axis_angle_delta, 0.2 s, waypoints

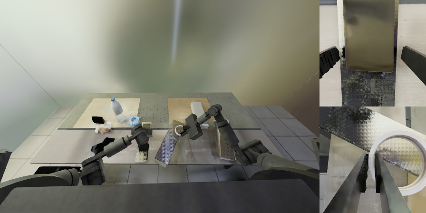R 481 -176 147, 1 50 -87, 100 0 1, 9. L 546 134 25, 33 -2 -94, -5 -100 0, 92. Base. Camera 60 -2 871, 71 -1 -70, -2 -100 -1

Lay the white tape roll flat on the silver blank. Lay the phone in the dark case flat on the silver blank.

right rotation: -0.76 0.18 -0.63 0.1; gripper: 0.0
left position: -0.2 0.1 1.7; rotation: 0.73 0.44 0.52 0.3
base: 0.0 0.0 0.0
